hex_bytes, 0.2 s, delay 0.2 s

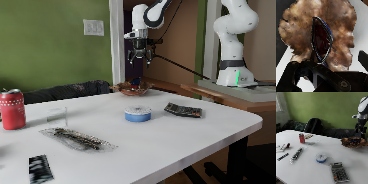R 12 90 1135, 0 100 0, 93 0 -37, 87. Camera 239, 0 20 98, 100 0 0

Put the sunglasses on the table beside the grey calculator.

80D7FD8C680E7F97FE97F
